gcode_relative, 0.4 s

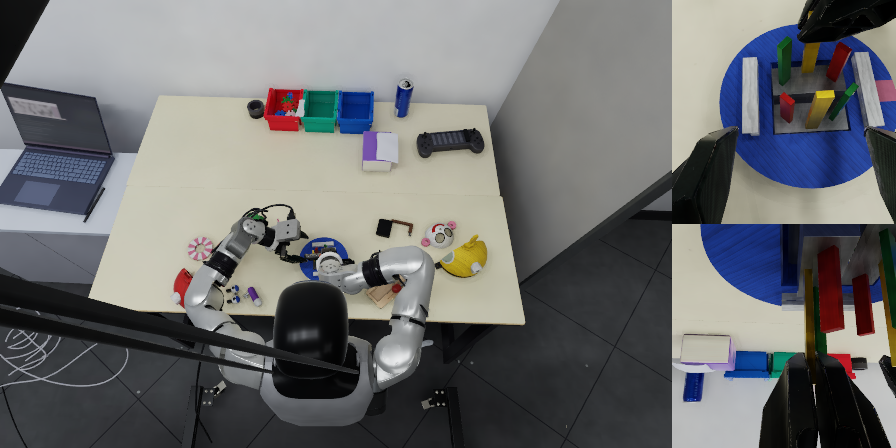R 310 -1 111, 70 7 -71, -10 100 0, 4. L 318 65 104, 1 -76 -65, -100 -2 0, 64. Camera -110 -47 1058, 47 3 -88, 2 -100 -2

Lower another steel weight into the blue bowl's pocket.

T1 G91 G1 X-0.1 Y-0.6 Z-8.0 A0.0 B0.0 C0.0 S0.0
